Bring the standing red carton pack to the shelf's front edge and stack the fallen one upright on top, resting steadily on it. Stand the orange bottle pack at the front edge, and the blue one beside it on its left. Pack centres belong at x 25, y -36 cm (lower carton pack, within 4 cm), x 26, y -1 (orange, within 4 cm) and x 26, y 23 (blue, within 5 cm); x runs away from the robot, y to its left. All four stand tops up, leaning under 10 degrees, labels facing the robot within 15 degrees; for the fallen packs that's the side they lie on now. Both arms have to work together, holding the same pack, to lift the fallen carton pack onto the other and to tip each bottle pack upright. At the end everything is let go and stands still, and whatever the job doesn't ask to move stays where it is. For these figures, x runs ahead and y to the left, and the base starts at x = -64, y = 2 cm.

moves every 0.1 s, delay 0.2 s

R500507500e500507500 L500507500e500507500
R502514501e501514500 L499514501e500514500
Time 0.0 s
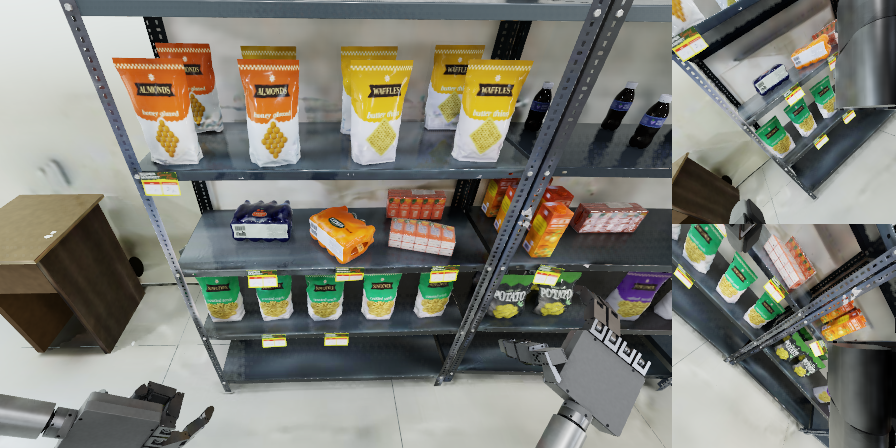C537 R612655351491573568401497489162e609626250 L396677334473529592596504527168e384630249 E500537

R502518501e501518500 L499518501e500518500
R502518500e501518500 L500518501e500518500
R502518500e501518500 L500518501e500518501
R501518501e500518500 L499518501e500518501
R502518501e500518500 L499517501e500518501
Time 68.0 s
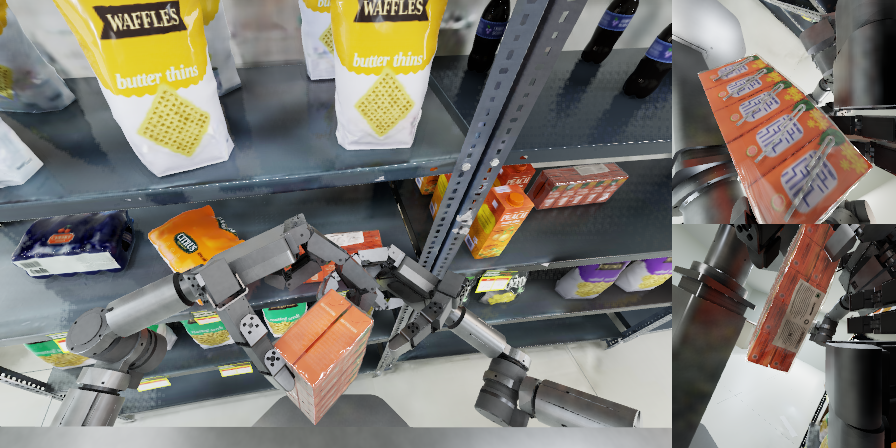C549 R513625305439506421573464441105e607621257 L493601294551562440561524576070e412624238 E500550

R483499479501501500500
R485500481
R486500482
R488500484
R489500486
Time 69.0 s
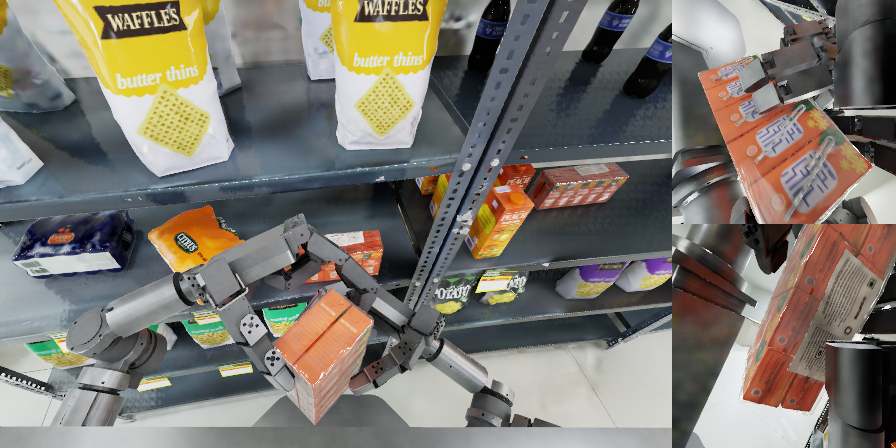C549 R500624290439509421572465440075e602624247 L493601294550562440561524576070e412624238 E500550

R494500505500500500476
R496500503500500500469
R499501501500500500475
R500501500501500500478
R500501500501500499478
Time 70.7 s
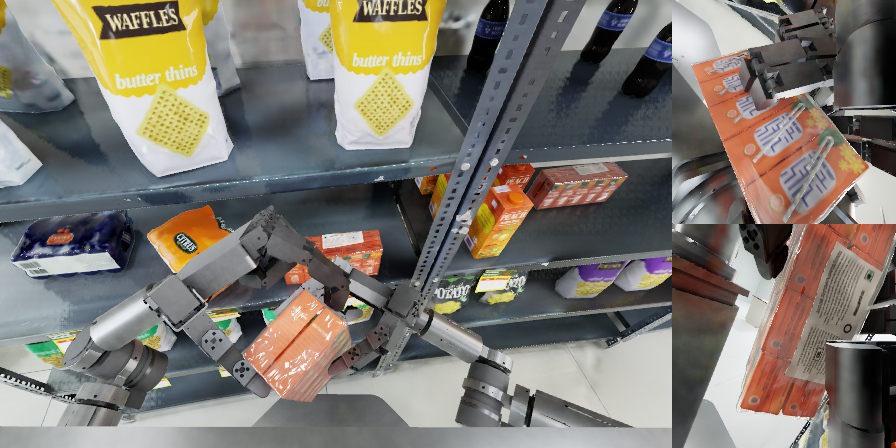C549 R493620294446531422568461438047e604622254 L485598293564560452560500580070e412624234 E500550

R488484507515499486490 L477495497513499485490
R490487507513500488490 L480497498511500487490
R491488506511500490490 L483498499509500489490
R493491504508500492490 L488499499508500492490
R495493503507500493490 L491499499506500494490
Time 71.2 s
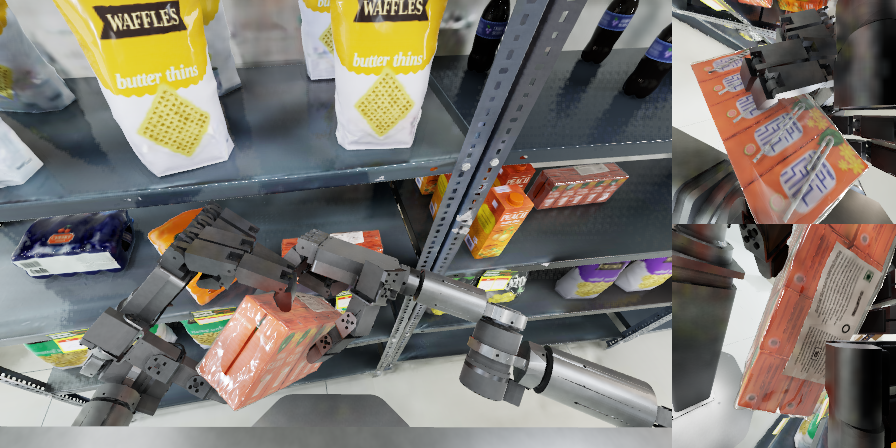C549 R486613297460562433559462429046e607617267 L473595291579551466554466577070e413624236 E500550

R498497502504500497490 L494501499503500497505
L497503498
L499503497500500500514
R500500500500501500484 L499503497
R500500500500501500486 L498503498500500500508
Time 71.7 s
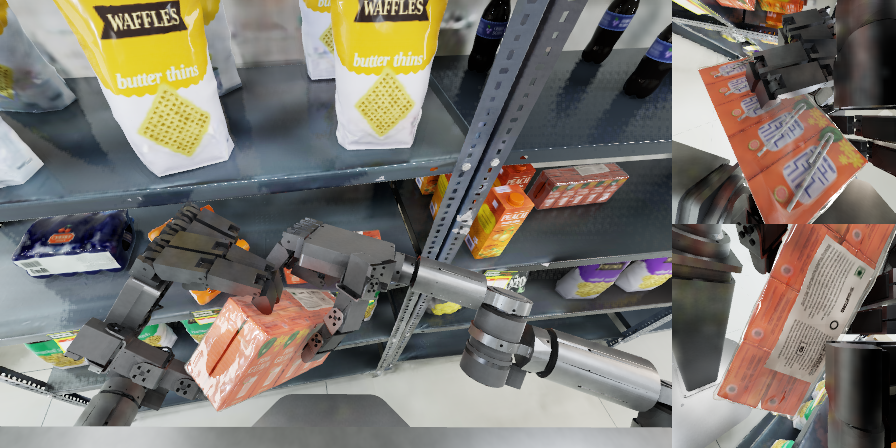C549 R485611298464569437557463426041e607614273 L469594290583547470552457574079e412624239 E500550

R500500500500500500487 L498504498
R500500500500500500487 L498505496500500501515
R500501500500500500487 L497505495500500501513
L497506495500500500522
L497507495500500500518
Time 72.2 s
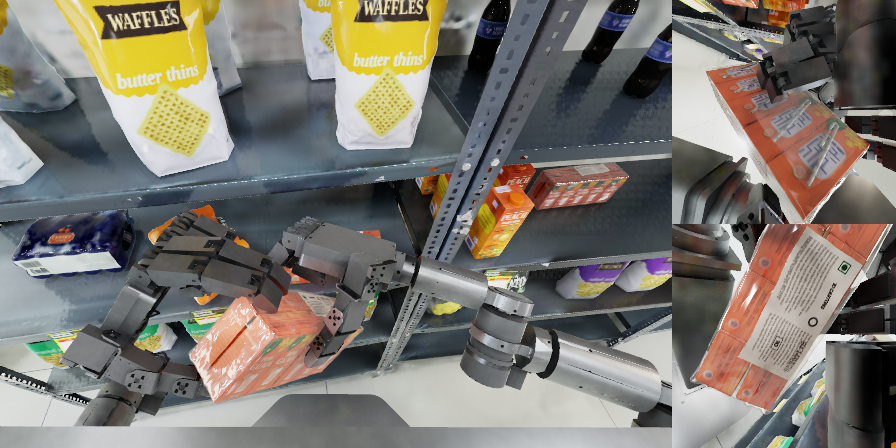C549 R485611299464571439555463425038e607614273 L468596288583547469552457574104e412624237 E500550

L495507496500500500513
L493507499500499500506
L491506503
L488505506
L483505512
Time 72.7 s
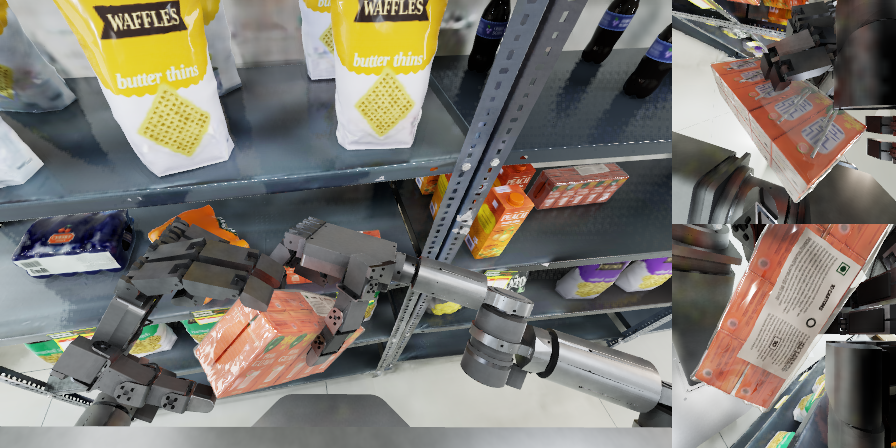C549 R485613300464571440554463425038e607614273 L465598286583546468552457574130e410625236 E500550

L480505516
L479505518
L479504518
L483503516
L487502513
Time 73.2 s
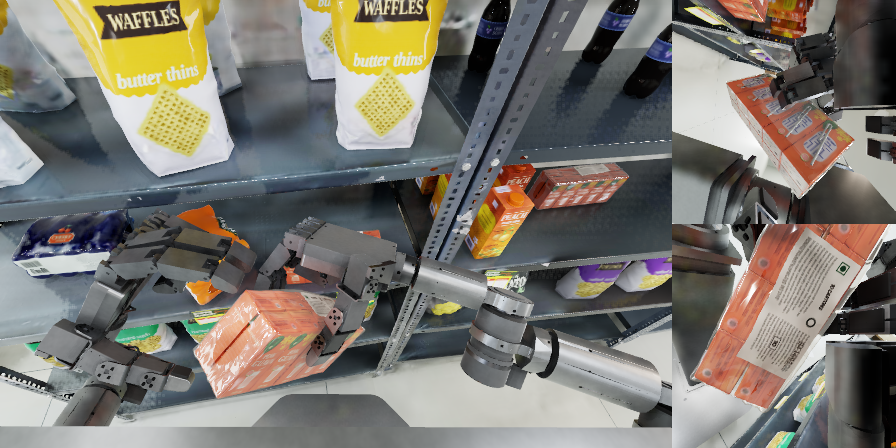C549 R485612300464571440554463425038e607614273 L456600293583545468552457574130e405626243 E500550

L494502506
L499501502
hold
hold
hold
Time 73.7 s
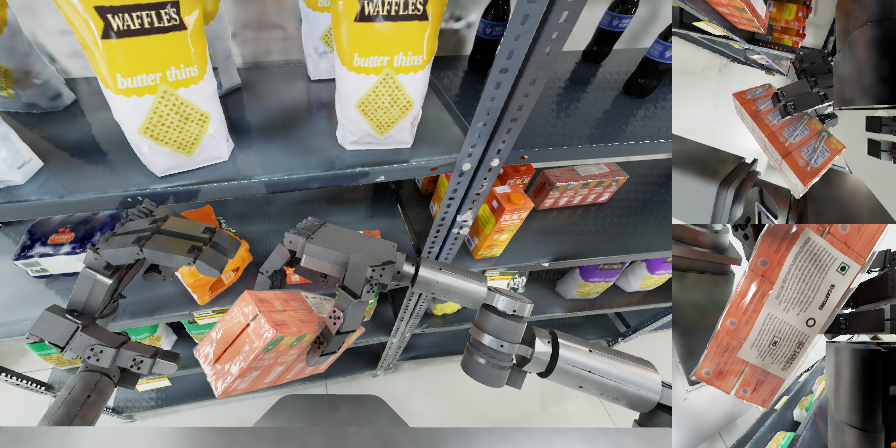C549 R485612300464571440554463425038e608614273 L451600297583546469551457574130e402626247 E500550

hold
R503501502501502498490 L500506502497498503500
R505502504502503496490 L500510503493496506500
R510504508504505494490 L500516504488493510500
R513506510505507492490 L500521505486491512500
R516507512507509491490 L500524505484490514500
R517507513508509490490 L501526506482489516500
R519508515508510488490 L501527507483488517495
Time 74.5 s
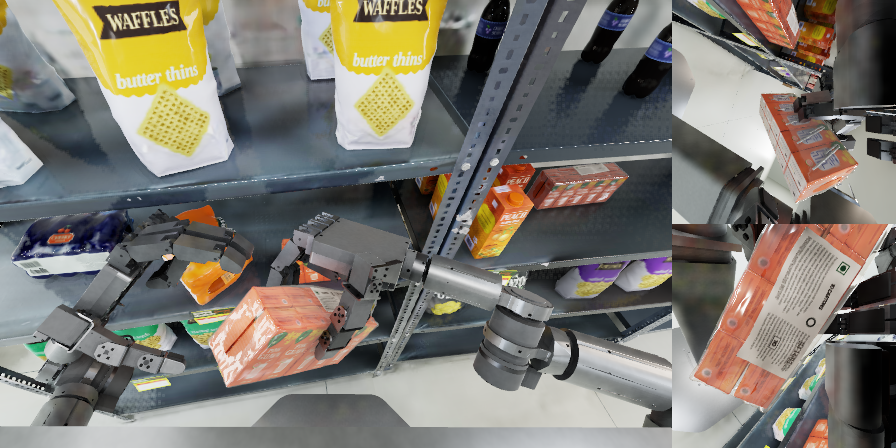C549 R490614304467578447543463418038e612612274 L451607299579552468548480586130e400627237 E500550

R520509516508511487490 L502526507484488517495
R521508515509511487490 L504526508484488518495
R521509516510512487490 L505526509485488519500
R522510517510513486490 L506526510487488518500
R523510518510513486490 L508524510489488517500
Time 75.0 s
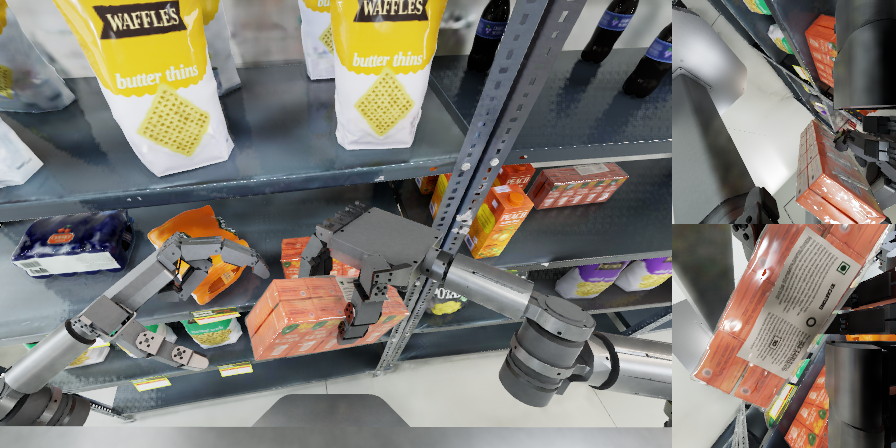C549 R501619312478591466517469406038e617608278 L453621304567566465527522594126e400625220 E500550

R520508516510512486490 L509521510491489517495
R519509516509512487490 L510518509494490515495
R519510516510512486490 L514516511497490514495
R521511518510512485490 L518515513498489513500
R519510516509511487490 L521510513502489510500
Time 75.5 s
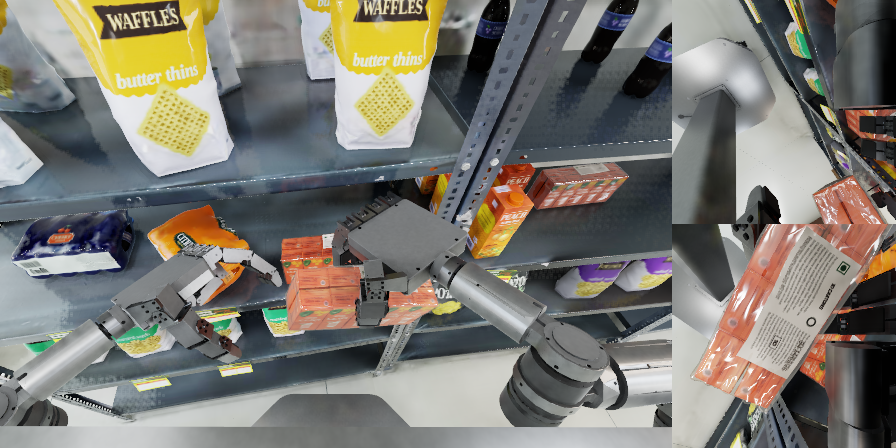C549 R513624321498599486487486402038e612606281 L457633310551579465497542591121e404622213 E500550

R517509514509510488490 L523507513506490507500
R512506510506507491490 L521503508506493503495
R507504506504505494490 L518501504505496501495
R504502504502503497490 L513500503505497500500
R501501502 L511500502504498500500
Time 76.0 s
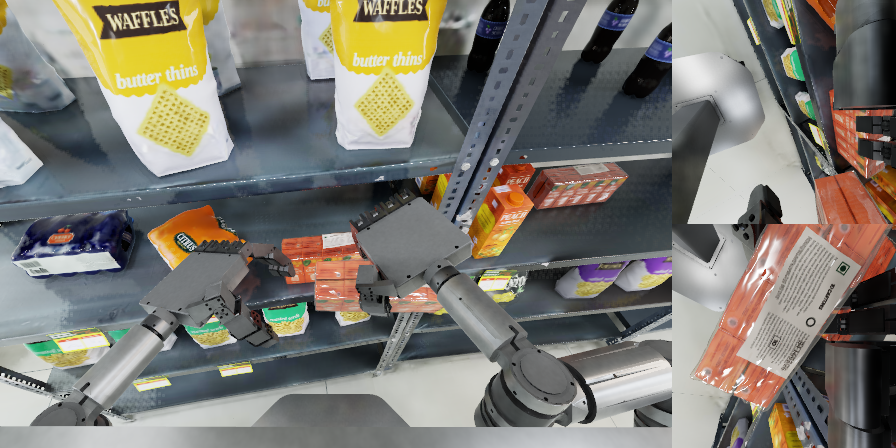C549 R521628328517599499469504405038e605606282 L467637317545587480474534590116e412617209 E500550

L512500502506498500500
L514498504508497499500e452514536
L516498505511497499500
L519495507513496497500
L518495506513496497495
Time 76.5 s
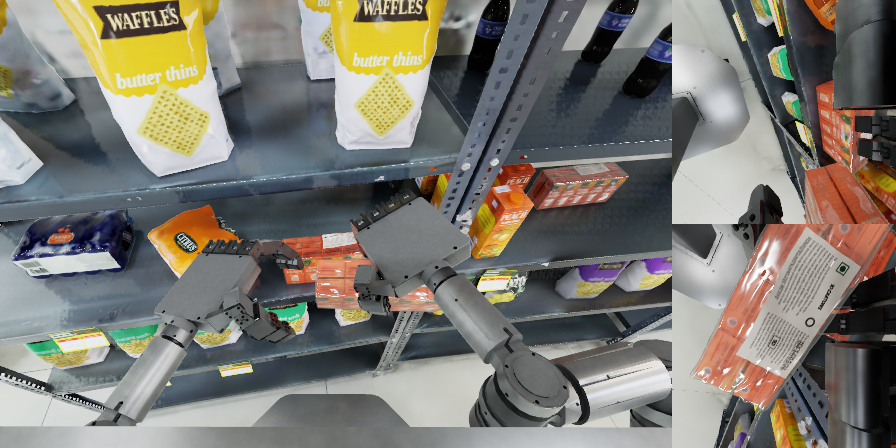C549 R522629329518598499468505406038e604607282 L473637319548587493468525592116e392623220 E500550

L517494505512496495495
L514495504510497495500
L513495504509498496500
L510496503507498497500
L507497503505498498500
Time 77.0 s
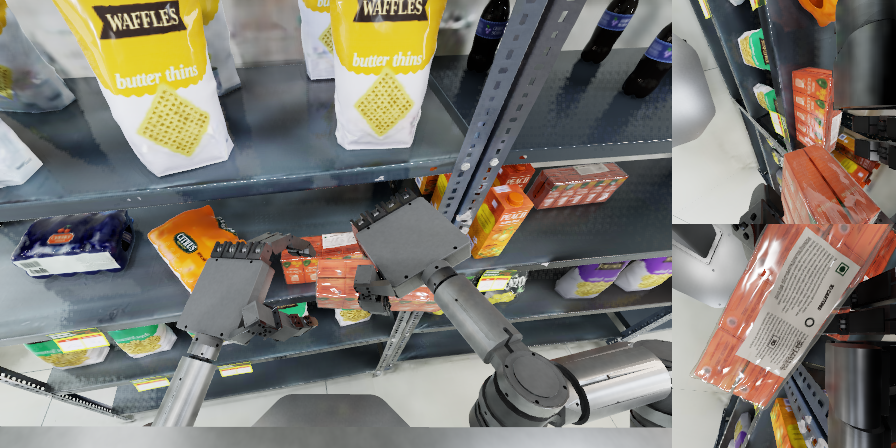C549 R522629329519598500468506406038e604606282 L481634322555582515462508592112e391625230 E500550

L503499502503499498500e501501510
Le497500508
hold
hold
hold
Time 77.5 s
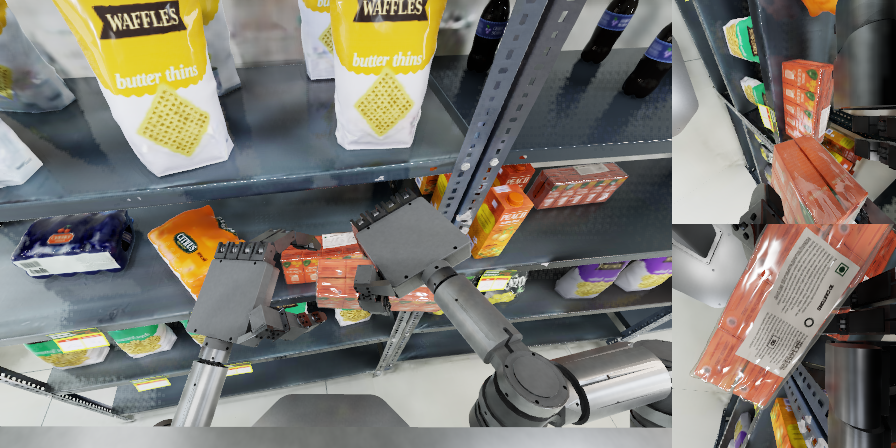C549 R522629329519598500468506406038e604606282 L484632323558578522461504592112e394625234 E500550

L503501501501502504500
L505502502503504508500
L511501502504504507500
L517501502503503505500
L519501501501502503500
L519499500e513499511
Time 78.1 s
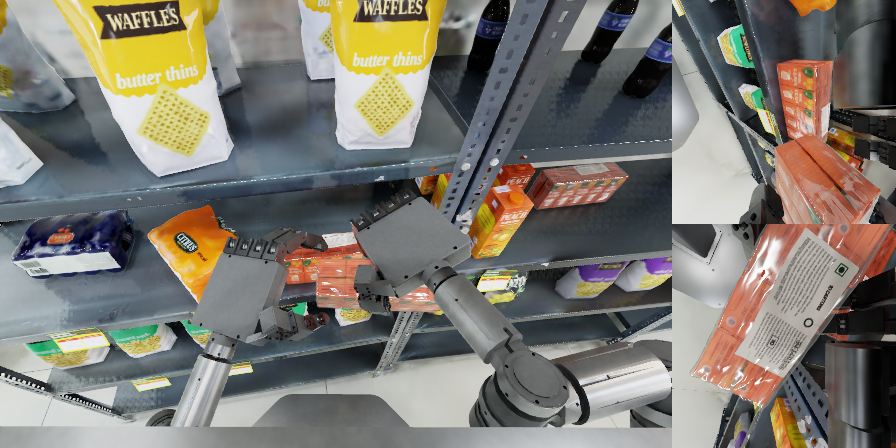C549 R522629329519598500468506406038e604606282 L487633324551583522465497594112e394625237 E500550

L514499502500500500483e510499512
L509498504501500499483
L504499505501500500475
L502499506500500500480
L500498506500500500475
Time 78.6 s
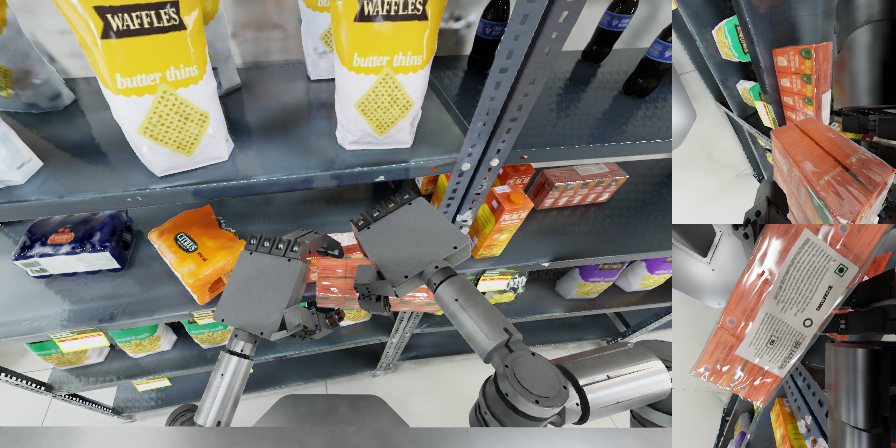C549 R522629329519598500468506406038e604606282 L494633325550583522466495594088e399625241 E500550

L500498506500500500481
L500498506500500500472
L499498507500500500477
L499499505500500500474e498499508
L499500502500499501479e498500506
